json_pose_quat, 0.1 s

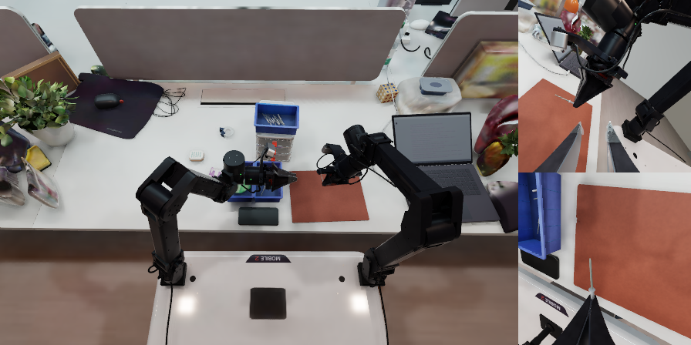R 269 -176 112, 0 42 -91, 17 -89 -42, 2. L 259 -59 171, -2 -100 -1, -78 1 63, 21. Camera -155 44 937, 49 0 -87, 0 -100 0
{"right": {"position": [0.269, -0.176, 0.112], "rotation": [0.217, -0.973, -0.082, -0.018], "gripper": 0.002}, "left": {"position": [0.259, -0.059, 0.171], "rotation": [0.637, 0.638, -0.313, 0.299], "gripper": 0.021}}

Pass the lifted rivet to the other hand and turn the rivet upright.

{"right": {"position": [0.243, -0.169, 0.153], "rotation": [0.361, -0.932, -0.023, -0.003], "gripper": 0.000}, "left": {"position": [0.261, -0.098, 0.173], "rotation": [0.693, 0.703, -0.118, 0.111], "gripper": 0.022}}
